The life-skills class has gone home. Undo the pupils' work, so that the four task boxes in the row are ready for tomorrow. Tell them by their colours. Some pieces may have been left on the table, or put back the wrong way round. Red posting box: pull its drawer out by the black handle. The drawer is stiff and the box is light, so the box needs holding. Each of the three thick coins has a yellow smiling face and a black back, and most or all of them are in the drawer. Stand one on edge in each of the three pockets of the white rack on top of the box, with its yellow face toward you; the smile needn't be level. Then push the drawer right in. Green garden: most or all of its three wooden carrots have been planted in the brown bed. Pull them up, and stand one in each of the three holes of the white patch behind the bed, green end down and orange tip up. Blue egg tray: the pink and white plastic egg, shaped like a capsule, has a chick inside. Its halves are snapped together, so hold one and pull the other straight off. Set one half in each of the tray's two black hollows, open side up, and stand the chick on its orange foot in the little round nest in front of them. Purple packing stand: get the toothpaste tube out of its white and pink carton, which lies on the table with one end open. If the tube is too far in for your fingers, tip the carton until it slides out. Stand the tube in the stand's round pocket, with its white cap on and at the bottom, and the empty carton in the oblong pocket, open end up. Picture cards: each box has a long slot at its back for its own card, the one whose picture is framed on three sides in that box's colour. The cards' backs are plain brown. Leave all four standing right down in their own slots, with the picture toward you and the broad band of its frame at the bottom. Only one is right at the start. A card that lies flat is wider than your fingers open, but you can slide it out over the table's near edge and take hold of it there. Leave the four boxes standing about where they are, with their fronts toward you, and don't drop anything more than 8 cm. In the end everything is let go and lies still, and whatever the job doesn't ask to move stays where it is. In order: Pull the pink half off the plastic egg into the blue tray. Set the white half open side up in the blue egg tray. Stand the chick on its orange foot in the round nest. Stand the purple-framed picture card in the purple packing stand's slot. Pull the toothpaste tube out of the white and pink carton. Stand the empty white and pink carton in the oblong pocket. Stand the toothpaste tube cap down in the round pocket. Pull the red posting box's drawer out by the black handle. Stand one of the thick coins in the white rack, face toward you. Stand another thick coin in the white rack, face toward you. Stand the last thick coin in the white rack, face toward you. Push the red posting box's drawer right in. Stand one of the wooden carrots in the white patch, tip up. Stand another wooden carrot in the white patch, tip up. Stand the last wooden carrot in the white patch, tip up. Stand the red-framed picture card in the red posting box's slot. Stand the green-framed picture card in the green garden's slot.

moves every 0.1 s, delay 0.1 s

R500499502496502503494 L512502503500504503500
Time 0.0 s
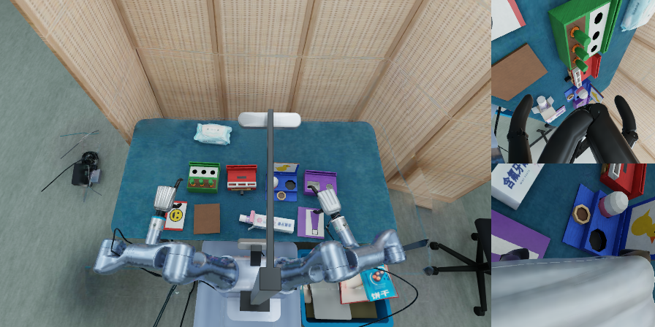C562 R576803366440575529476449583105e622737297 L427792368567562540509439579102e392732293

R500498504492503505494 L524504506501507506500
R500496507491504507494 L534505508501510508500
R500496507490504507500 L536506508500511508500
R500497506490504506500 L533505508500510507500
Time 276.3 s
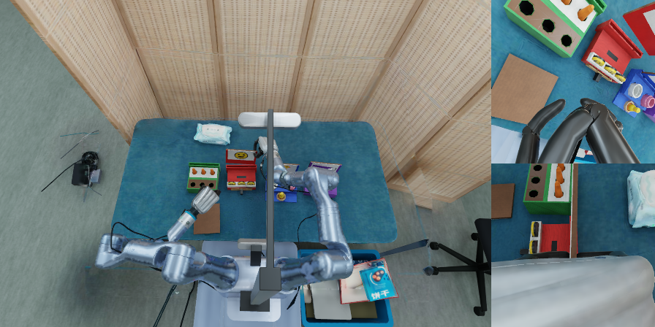C562 R510791418431573499498500600006e562702344 L460792366529590533573457553019e392730295

R501505501 L484498493493492485500
R501498503 L484500494492492486500
R501499502 L484500495491491487500
R501499501 L484501495491491487500
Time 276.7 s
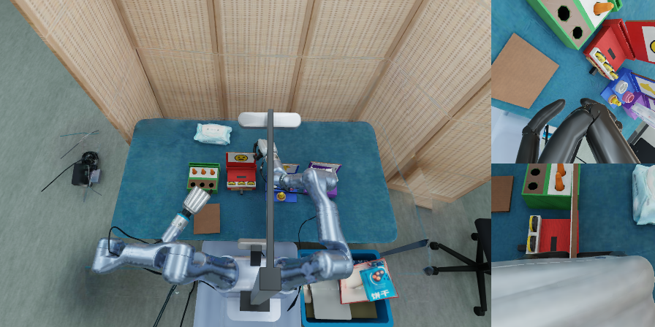C562 R509793418432573498498500600006e562705345 L454792363544585527556450566019e391728291

L485502495491491486500
L484503496491491487500
L486503497491492489500
L491502498494495493500
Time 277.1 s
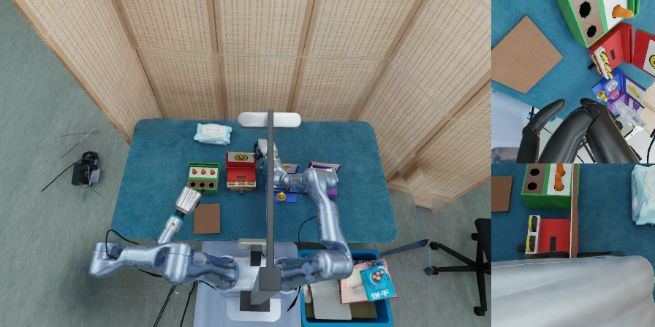C562 R510793418432573499498500600006e562705345 L448793362558579522537451579019e390726289

L493503498495496495500
L493504498495496494500
L493503498495495494500
L493503498495496495500
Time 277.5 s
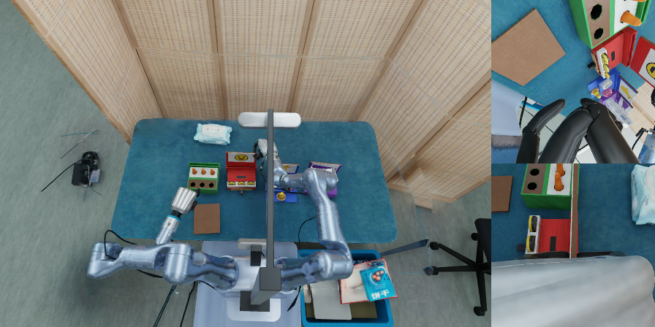C562 R510793418432573499498500600006e562705345 L445794361563575520529453583019e390725288

L494503498495496495500
L493503499495496495500
L496502499497497497500
L498501500
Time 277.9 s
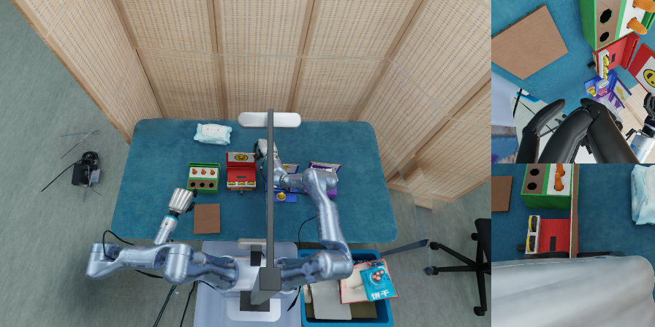C562 R510793418432573499498500600006e562705345 L443795361567572519521457588019e390724288

hold
hold
hold
R500502501499499501498
R500505501498498501498
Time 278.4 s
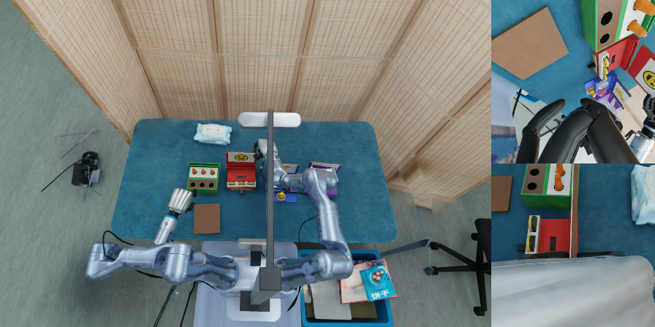C562 R510793418431573498498500600006e562706345 L443795361567572519520457588019e390724288

R501507501
R500507500
R500507499
R501506499
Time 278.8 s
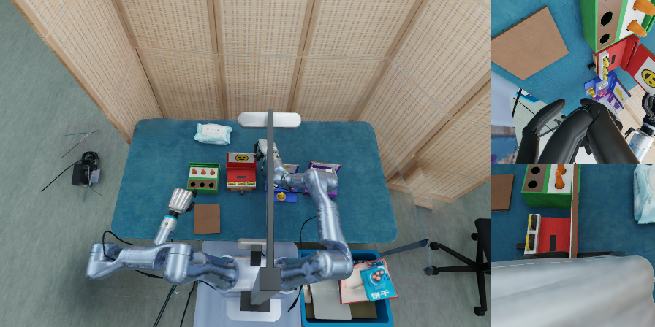C562 R510795418431572497497501600006e563707345 L443795361567572519520457588019e390724287

R500505499500500498498
R499504499500500496498
R497504499500499496498
R496504500500499496498
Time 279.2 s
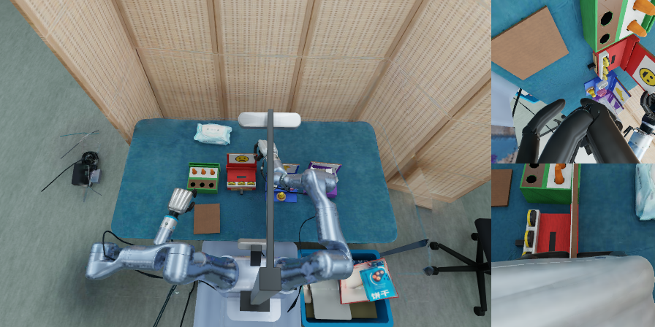C562 R510796418433574497496501600006e561708345 L443795361567572519520457588019e390724287

R497506499
R498508499
R499508499
R500507500
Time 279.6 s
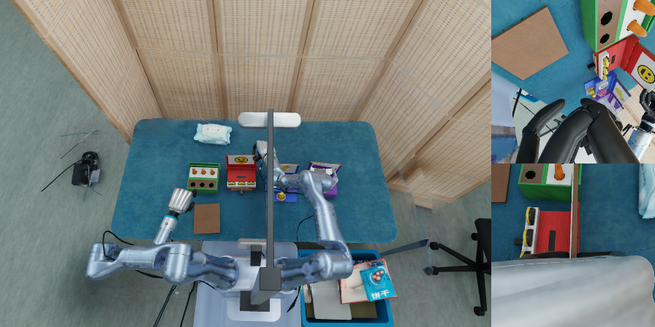C562 R509799418435576496496501600006e559709345 L443795361567572519520457588019e390724287

R500507500
R500507500
R500504499
hold
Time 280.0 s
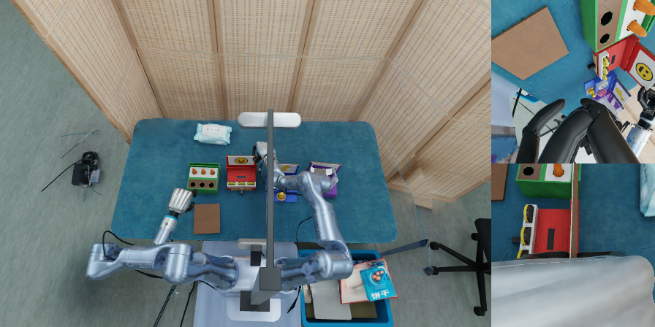C562 R509801418435576496496501600006e559711345 L443795361567572519520457588019e390724287

hold
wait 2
R500501500500500500522
R500501500500500500522
R500501500500500500512
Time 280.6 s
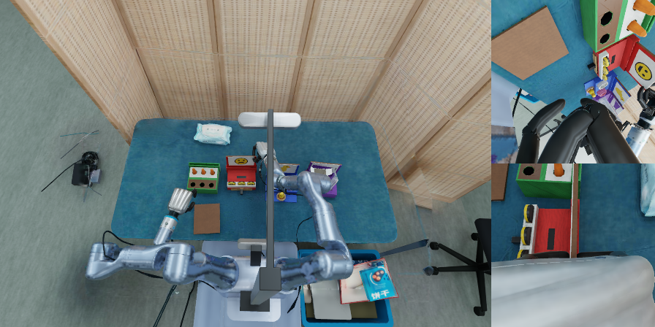C562 R509801418435576496496501600012e559711345 L443795361567572519520457588019e390724287

R500500500500500500505
hold
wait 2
R502488500 L503509499496501502505
R504475500 L507519499492501504505
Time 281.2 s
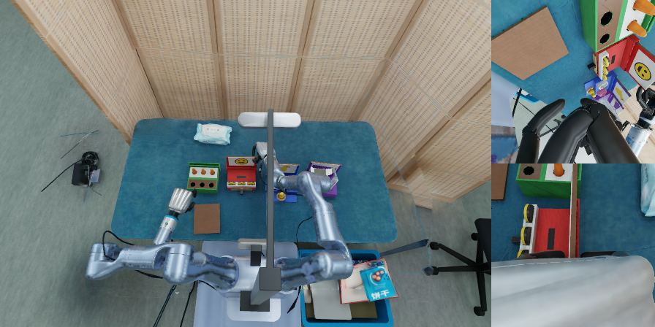C562 R509800417436576496496502600018e560709345 L443796361566573518521459589020e390724289

R510467498502499500500 L510527498489501505508
R515468492503497500500 L512530498487501506507
R514478491502497500500 L510524498490501505505
R518487487504495500500 L510520499491501503508
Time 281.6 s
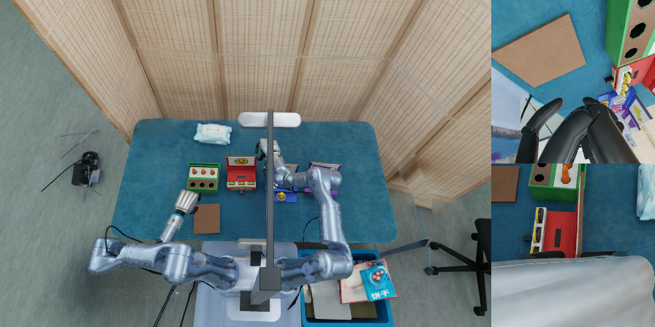C562 R514788416436577496493499600018e567701344 L447807360559581505525476594026e391726293

R523492480506493500500 L510523499490501504507
R529494477507493500500 L512525499490501505500
R517494487504496500500 L508515499494501503500
R516495486504496500500 L507516499495500502506
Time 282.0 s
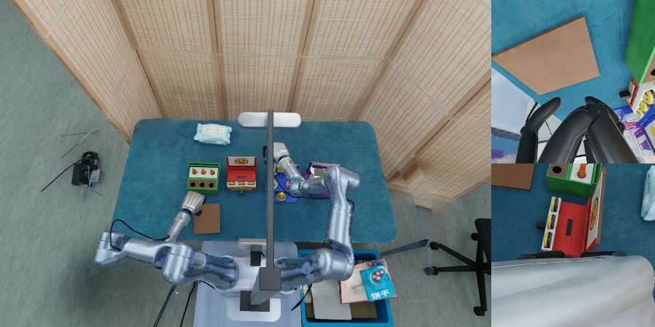C562 R523786408436577496485492599018e580699342 L450816359554584494528489595030e393729299

R520493479507495500500 L506524500493500504506
R528495475508496499500 L508529499492501503500
R517496485505498499500 L505517500495501502500
R516496485506498499500 L502512500
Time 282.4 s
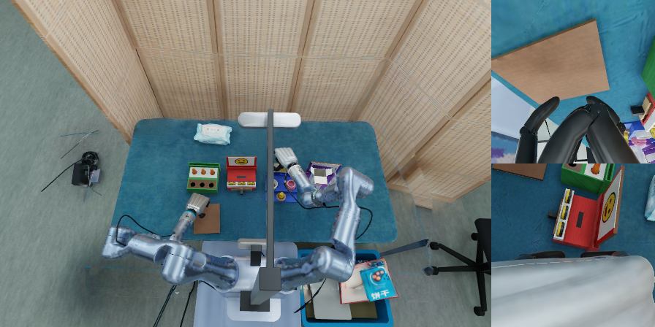C562 R530784400437577499479484596018e589700339 L452825359549586487529498596034e395733303

R519495478509497498500 L501514501
R526497473509499498500 L501517500
R515497484506500499500 L500511498
R515498484506500499500 L500504498e502500505
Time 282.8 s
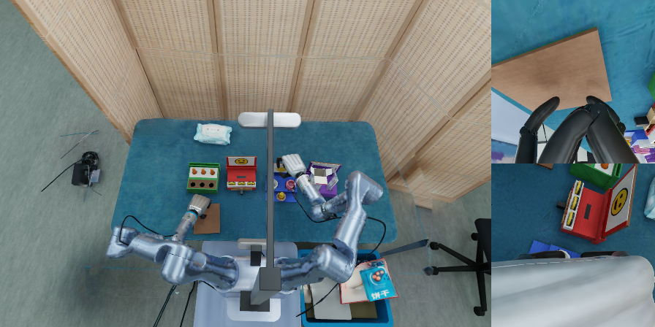C562 R538783392439579506476474594018e596704336 L453830359549586486529499596034e397736304

R519498477508499498500 Le501498506
R525501472508500497500
R515500483505500498500
R515503484504500498500
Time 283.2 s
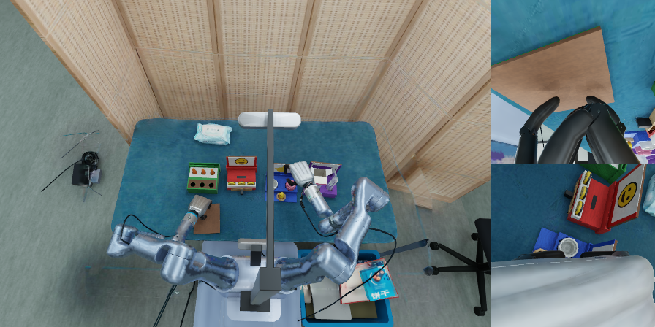C562 R546782384442580514474465590018e602709333 L453831359549586486529499596034e397737305

R520504478505501497500
R525508473505502496500
R514504484503501498500
R514507485501502498500
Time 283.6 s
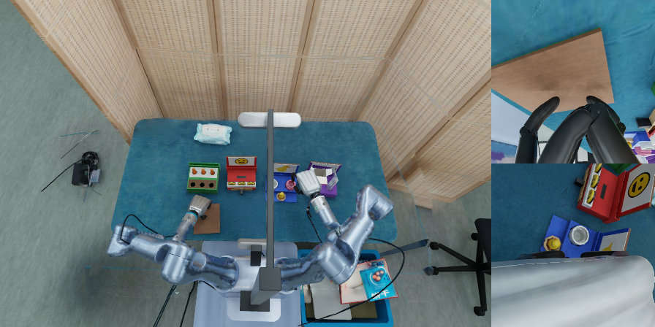C562 R554784375446582520473461588018e608716328 L453831359549586486529499596034e397737305

R520509481501503497500
R525514475500504496500
R515508485501502497500
R512508487500501498500
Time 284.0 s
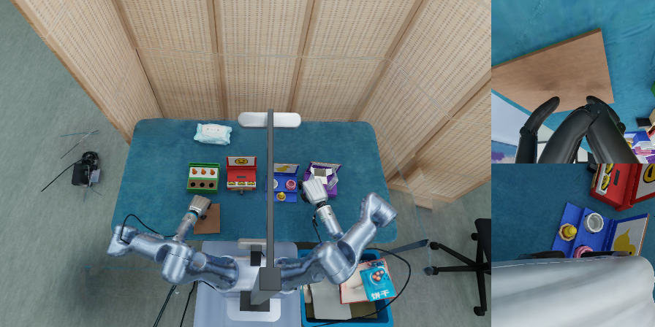C562 R561788368451584523475461588018e612721324 L453831359549586486529499596034e397736305

R514509486500501498500
R516512484499502497500
R512509487
R509506490500501498500
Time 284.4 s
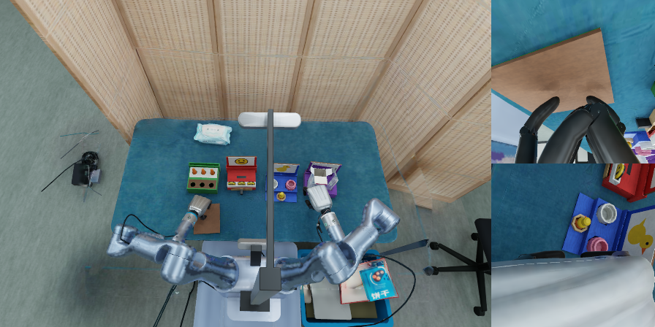C562 R567792362454586524475462589018e614724320 L453831359549586486529499596034e397736305

R508505493
R506504494
R505504495
R504504495499500499500
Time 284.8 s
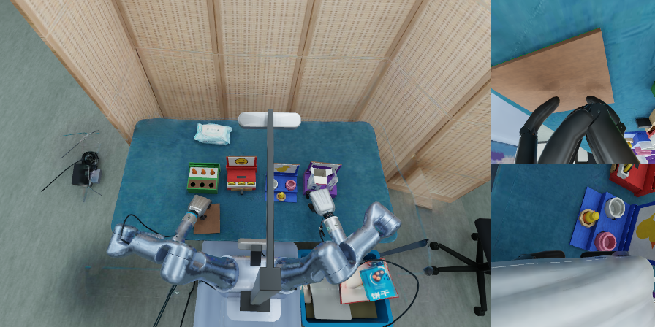C562 R570794359455586524475462589018e616726317 L453831359549586486529499596034e397736305

R504503495
R504503495
R505503496500501499500
R503502498
